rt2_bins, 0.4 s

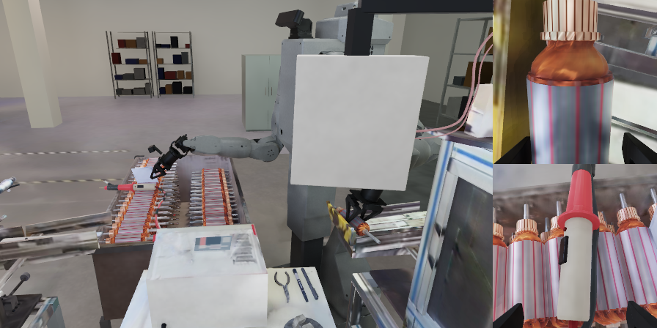R 687 -284 164, 69 -22 -69, -32 -95 -2, 67. L 118 471 214, 26 -20 -95, -97 -1 -26, 57. Camera 765 1237 747, -32 -88 -34, -94 34 0

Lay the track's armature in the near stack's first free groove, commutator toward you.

0 128 128 128 128 128 128 62 128 128 128 128 128 128 91
